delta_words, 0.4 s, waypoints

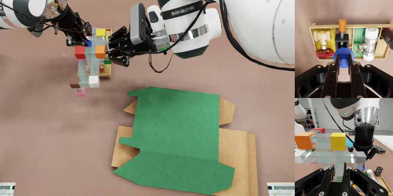R -135 633 430, -93 36 -2, -3 0 100, 24. L -218 708 522, 28 96 2, -2 -1 100, 17. Camera 834, 1 92 40, 100 -1 0

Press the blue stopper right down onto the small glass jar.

R right 40 up 4 near 56 tipright 1 close 24 L right 13 up 2 away 1 tipnear 1 ccw 1 tipleft 14 close 17
